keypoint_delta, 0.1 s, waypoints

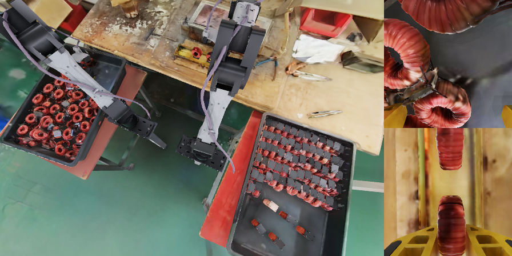R 90 583 490, -41 90 15, 38 2 92, 18. L -586 703 473, -10 99 -2, 95 9 -30, 83. Camera 654, -1 96 26, 100 1 0

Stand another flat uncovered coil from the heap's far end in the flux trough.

R500501500489499473511501524 L499502500474497509527502491
